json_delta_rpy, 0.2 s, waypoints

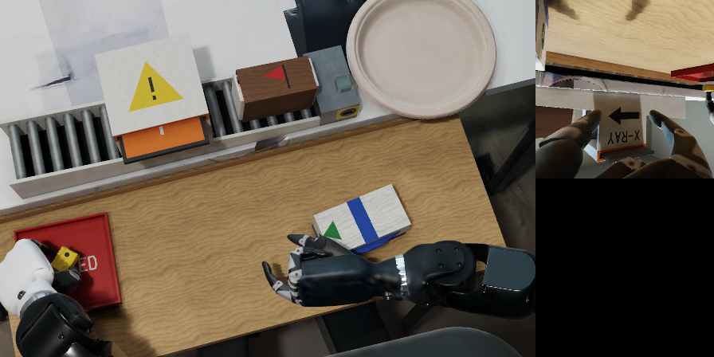R 377 13 31, 72 53 -44, -60 80 -3, 43, tips -15 79 179, -17 139 189, -23 86 125, -40 84 125, -57 84 117. L 425 308 -18, 31 -41 -86, 75 66 -4, 25, tips 21 97 169, 22 148 174, 26 105 118, 46 107 114, 62 108 107. Camera 123 74 1121, 31 -5 -95, -17 -99 0

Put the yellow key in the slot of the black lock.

{"right": {"position": {"x": -3.9, "y": -9.5, "z": -9.8}, "rotation": {"roll": -1.1, "pitch": -2.1, "yaw": 2.1}, "grip": 0.50, "thumb": {"thumb_x": -0.1, "thumb_y": -0.2, "thumb_z": 0.0}, "index": {"index_x": -0.1, "index_y": 0.5, "index_z": 0.0}}, "left": {"position": {"x": 2.1, "y": 1.8, "z": 2.5}, "rotation": {"roll": 0.0, "pitch": 0.0, "yaw": 0.1}, "grip": 0.00}}
